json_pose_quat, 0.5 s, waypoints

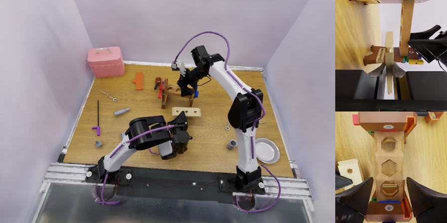R 429 -22 140, 9 64 -77, 99 -15 -1, 70. L 312 -21 76, 98 20 0, 1 -1 100, 12. Camera -171 36 843, 54 2 -84, 6 -100 2
{"right": {"position": [0.429, -0.022, 0.140], "rotation": [0.227, -0.714, -0.612, -0.256], "gripper": 0.070}, "left": {"position": [0.312, -0.021, 0.076], "rotation": [0.445, 0.452, 0.545, 0.548], "gripper": 0.012}}

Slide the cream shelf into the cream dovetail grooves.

{"right": {"position": [0.430, -0.011, 0.131], "rotation": [0.226, -0.713, -0.612, -0.258], "gripper": 0.071}, "left": {"rotation": [0.448, 0.454, 0.541, 0.547], "gripper": 0.000}}
